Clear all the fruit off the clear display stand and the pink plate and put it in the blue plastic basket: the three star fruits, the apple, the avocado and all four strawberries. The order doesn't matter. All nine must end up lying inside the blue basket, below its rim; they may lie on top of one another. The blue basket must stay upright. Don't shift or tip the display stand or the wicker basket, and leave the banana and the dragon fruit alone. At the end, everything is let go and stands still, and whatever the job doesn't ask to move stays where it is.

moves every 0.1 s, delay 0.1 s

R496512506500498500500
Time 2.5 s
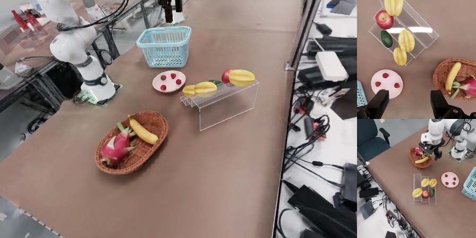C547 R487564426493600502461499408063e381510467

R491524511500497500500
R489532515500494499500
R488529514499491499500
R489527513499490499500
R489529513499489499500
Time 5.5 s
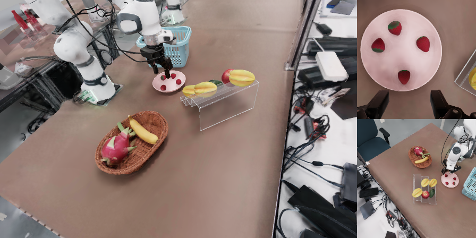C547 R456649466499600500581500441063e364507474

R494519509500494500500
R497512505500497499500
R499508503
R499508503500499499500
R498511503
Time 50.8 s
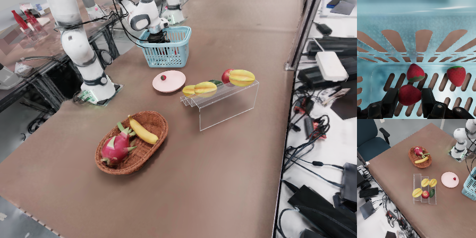C547 R448669560504598520598501478035e391515496

R502505502
R501501501
R501498500
R500498501
hold
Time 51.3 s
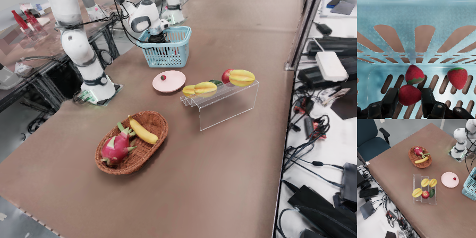C547 R449671561505598521598500479035e393516496

hold
R500499500500500501514
R500499500500500501513
R501499501500500500513
R500499500500500500509
hold
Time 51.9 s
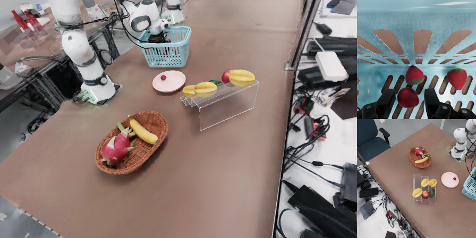C547 R449670561504598521598500479048e392516496

hold
hold
hold
hold
R500483496
R499465492
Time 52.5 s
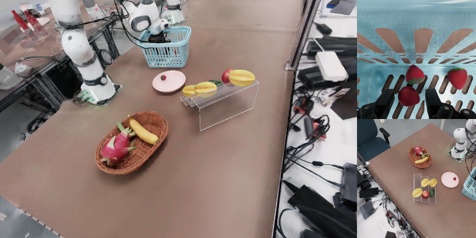C547 R449669560504598521598501478048e388514494

R497448486
R495445483
R497448479
R499449476
R500453471500495500500
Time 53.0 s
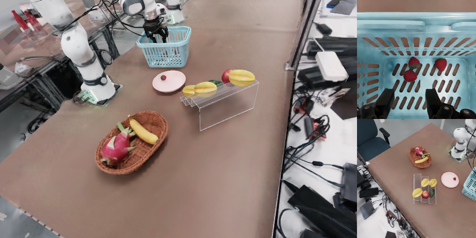C547 R448641551504598521598500478048e365508484

R500457468500490500500
R501467465501489500500
R503475465501489500500
R504485466501489500500
R505490466500489500500
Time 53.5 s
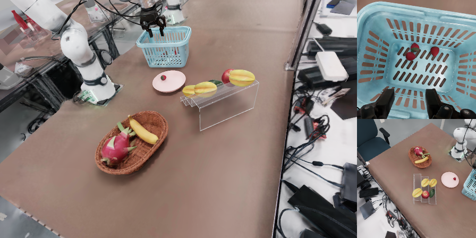C547 R449624534501597523600500498048e349508475

R506495466500490500500
R506498466500490500500
R506503466500489500500
R506505466500489500500
R506509467501489501500
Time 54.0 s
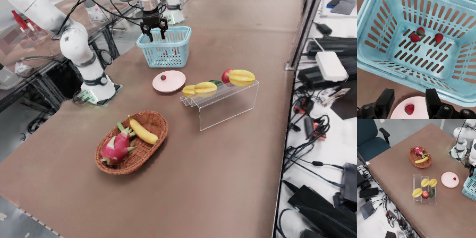C547 R452624516497597523599500517048e349508472

R507511468501489501500
R507515468500489500500
R506516470500489500500
R504520472500489500500
R505523473500490500500
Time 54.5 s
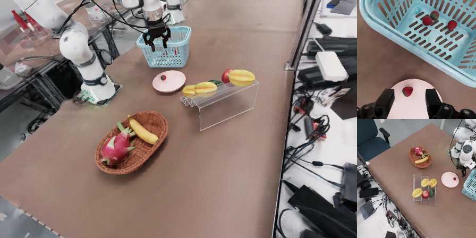C547 R454631501491597523593500537048e356507472

R504527478500490500500
R503530482500490500500
R501533487500491500500
R500534490501492500500
R499531497501493500500
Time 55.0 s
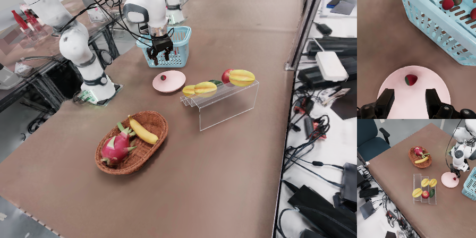C547 R454646492486597522585500552048e367507473

R499527500500494500500
R499522502500496500500
R500512501
R501509500500499499500
R500509501
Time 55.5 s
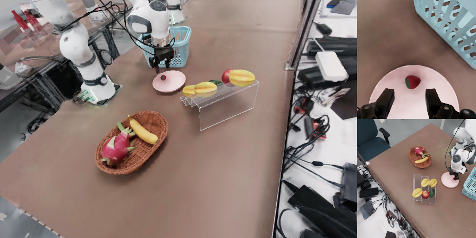C547 R454655492485597521582500557048e376508475

R499512502500499500500
R499512502
R501509502
R501508502500499499500
R500508501
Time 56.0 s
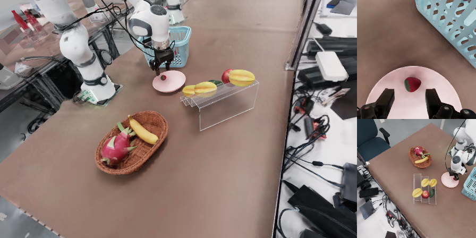C547 R453660493485597521581500558048e379509476

R500508501
R500505501
R501503501
hold
hold
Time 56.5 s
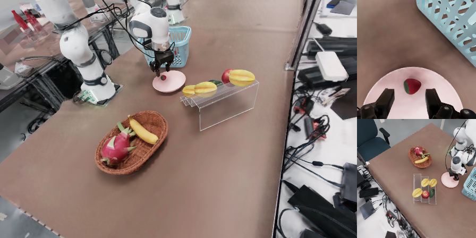C547 R453662493485597521581500558048e381510477

hold
R501504501500498500500
R500507502500496500500
R501508503500496500500
R501507502500497500500
R501507502500497500500
R501506502
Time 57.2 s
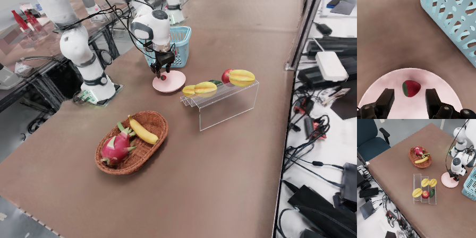C547 R452665494483597520577500564048e384510478

R501507503500498500500
R500506502
R500507501
R500508501
R499508502
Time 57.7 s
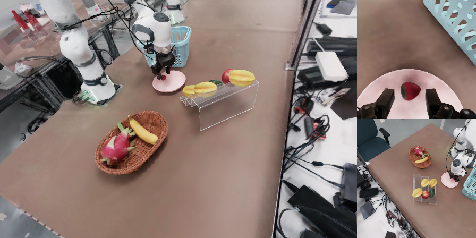C547 R452668495483596520576500565048e387511479

R499508502
R499507502
R499507502500499500500
R500506502
R501503501
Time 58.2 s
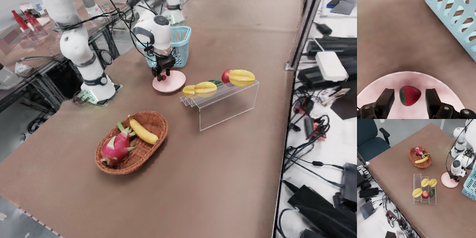C547 R451672496483596520576500565048e390512480

hold
hold
hold
R500500500500500500460
R500499500500500500460
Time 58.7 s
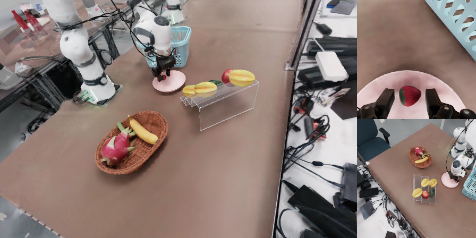C547 R452672496483596520576500565046e391513480

R500499500500500500460
R500499500500500500461
R499500500500500500466
R500500500500500500468
R499500500500500500468
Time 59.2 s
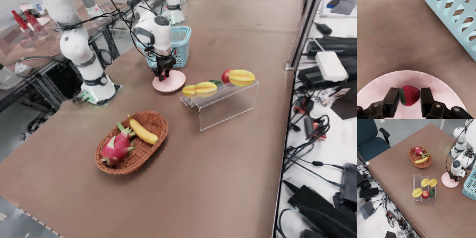C547 R452672496483596520576500566032e387512479

R499485500500500500468
R500470500
R500451502500502500490
R499446503499504500490
R500446506499508500490
R502447509499511500490
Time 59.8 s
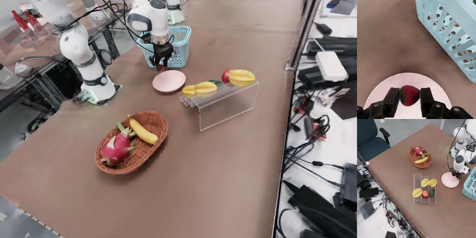C547 R452649498485597521580499560031e371508475

R504449516499513500490
R506450521498514500490
R507458527498514500490
R508465530498513500490
R508477532499512500490
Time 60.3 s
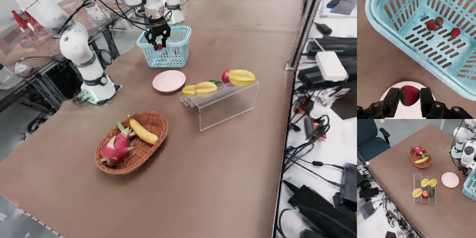C547 R455625510491597522592500538031e356507472

R509482532500511500490
R505492518500507500490
R507495519499507500490
R508497526499509500490
R511500536499510500490
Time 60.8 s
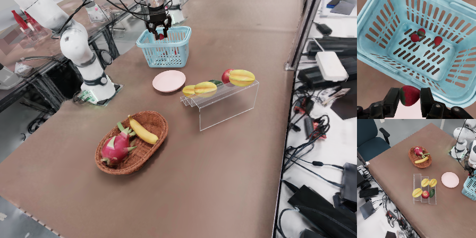C547 R459620523495597523597500523031e356507474

R510506534500510500490
R510515528500510500490
R509518527499510500490
R508523525499510500490
R509525523499510499490
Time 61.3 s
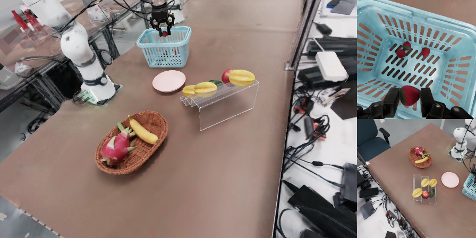C547 R462626539498597522600501504031e365507479

R507528519500509499490
R505529518500508500490
R505530515500508500490
R506531514499508500490
R505532514499508499490
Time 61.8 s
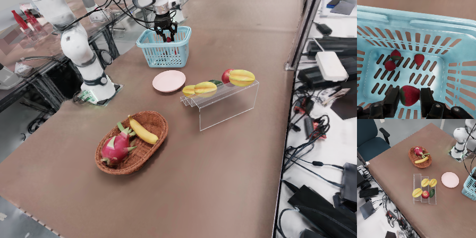C547 R465642547502598522599501489031e376509485

R505532513499507499490
R505532511500506499490
R504533509500505500490
R504530509
R504525508
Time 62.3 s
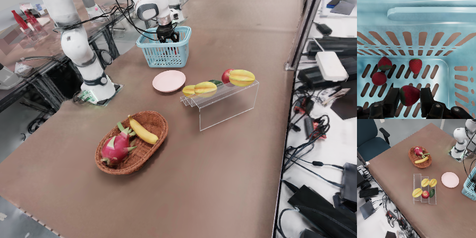C547 R466658552504598521598501479031e388513490

R504519506
R502510503
R502509503
R502509504
R502512504
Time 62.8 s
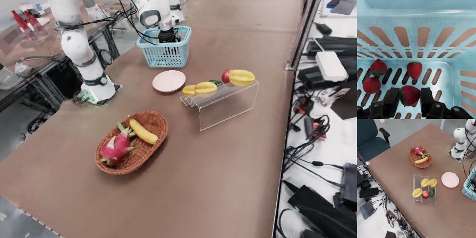C547 R466664554504598521598501479031e395516493

R502511503
R502507502
R501507503
R501508503
R502508503
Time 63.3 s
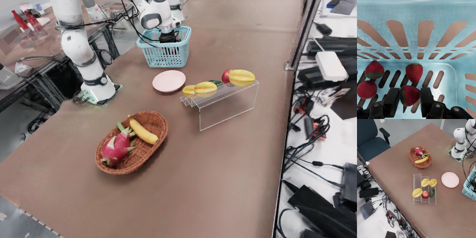C547 R466669555504598521598501479031e398518495

R502504502
R502501501
hold
hold
R501500500500500500517
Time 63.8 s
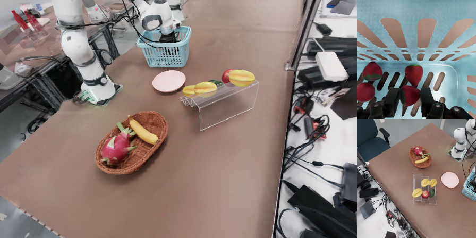C547 R467670555504598521598500479031e399519495

R500500500500500500517
R500500500500500500517
R500500500500500500512
R500500500500500500506
hold
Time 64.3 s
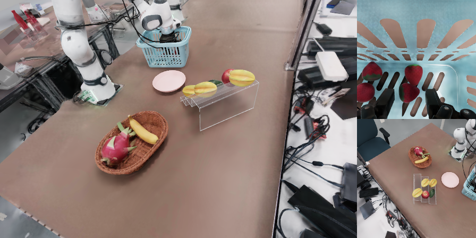C547 R467670555504598521598500479048e397518495

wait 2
R500481499499502500500
R500463499499504500500
R500444495499508500500
R499441491499511501500
R502445483498512501500
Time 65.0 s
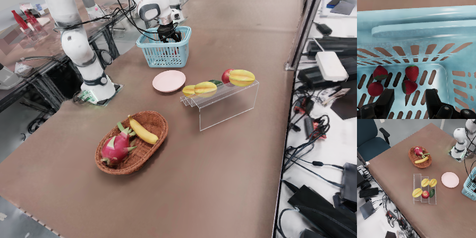C547 R468650554507598519595500468048e386513490

R505446480497512501500
R508452473497513501500
R509457469498514502500
R509468466499513502500
R509474467498511501500
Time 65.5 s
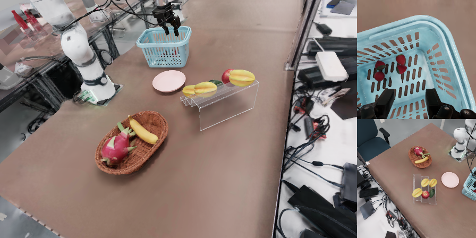C547 R472626540508599514584501446048e371508482

R509483469498510501500
R509486469499510501500
R506493481500506501500
R505495480499506501500
R506495477499509501500
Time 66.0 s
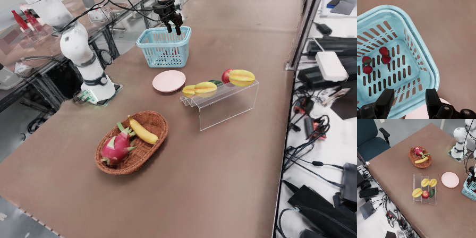C547 R476621527509599511574500433048e367507479

R511495465499511501500
R511496465499510501500
R509499469499510501500
R510501469499510501500
R511503467499510502500
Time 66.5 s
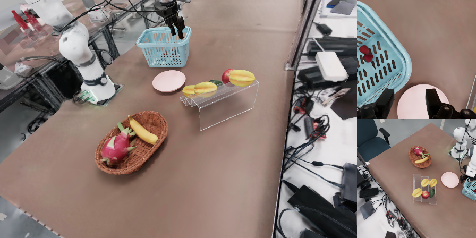C547 R482620508509599507559500419048e367507477

R511503468499510502500
R511502469499510502500
R510502469500510501500
R511503468500510501500
R511504468500510501500
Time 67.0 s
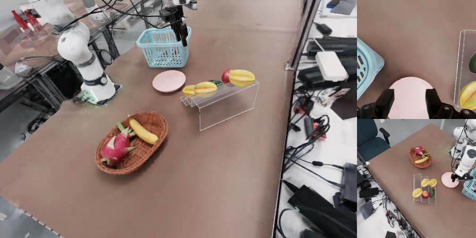C547 R488621491508600504542500409048e372508476

R512503469499510502500
R511503469499510502500
R511502469499510502500
R511503468500510501500
R511503468500509501500
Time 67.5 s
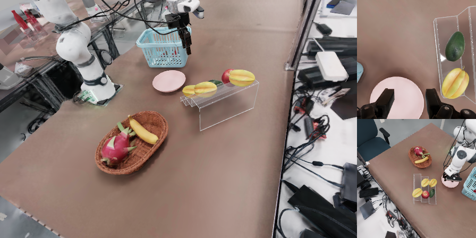C547 R494623474506600501524500403048e378509474

R511503469500509501500
R511503469500509502500
R512502469500509502500
R512502468500509502500
R511503469500508501500
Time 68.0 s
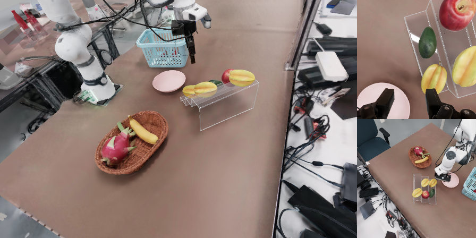C547 R499625456503600500507500400048e386511472

R511503470501508501500
R511503470501508501500
R512502469501507502500
R512502471501506501500
R508501483501504501500
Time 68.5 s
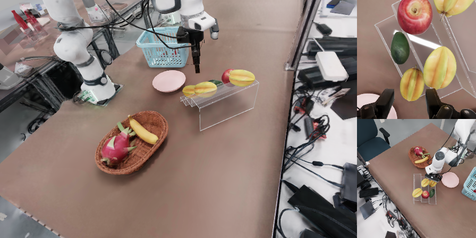C547 R505627439501600500492500400048e394514469

R506501486501503500500
R506501487500503500500
R507501482500503500500
R505502488
R505502494501501501500
